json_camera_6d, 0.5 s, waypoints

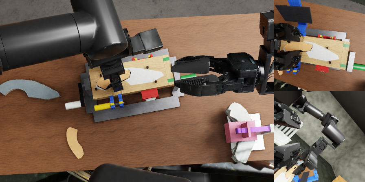R 83 -32 709, -100 6 -2, -5 -55 84, 48. L -65 -42 946, 1 24 97, 32 92 -23, 28. Camera 1266, 0 -20 -98
{"right": {"position": [0.083, -0.032, 0.709], "rotation": [-0.039, -0.835, -0.549, -0.047, -0.547, 0.836], "gripper": 0.048}, "left": {"position": [-0.065, -0.042, 0.946], "rotation": [0.948, -0.310, 0.067, 0.317, 0.921, -0.227], "gripper": 0.028}}

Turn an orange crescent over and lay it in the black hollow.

{"right": {"position": [0.083, -0.032, 0.709], "rotation": [-0.038, -0.835, -0.548, -0.045, -0.547, 0.836], "gripper": 0.049}, "left": {"position": [-0.065, -0.041, 0.947], "rotation": [0.948, -0.312, 0.067, 0.319, 0.920, -0.229], "gripper": 0.043}}
